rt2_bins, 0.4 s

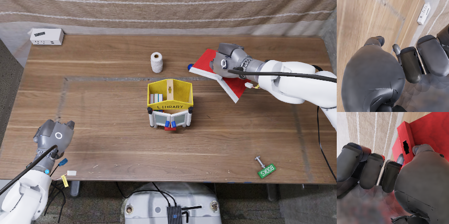R 601 -170 339, 58 -28 -77, -58 -80 -15, 20, tips -34 -150 231, -30 -176 231, -14 -149 134, 6 -152 126, 27 -156 120. L 421 371 209, 42 39 -82, 91 -16 39, 24, tips -40 150 231, -40 179 230, -9 137 133, 10 139 129, 36 142 125. Camera 108 25 1037, 43 -1 -90, -1 -100 0

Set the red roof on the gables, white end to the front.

0 119 169 130 122 125 163 255 128 128 128 128 128 128 128 128 128 128 128 128 128 128 128 128 128 128 128 128 128 183 128 128 128 128 128 128 128 128 128 128 128 128 128 128 128
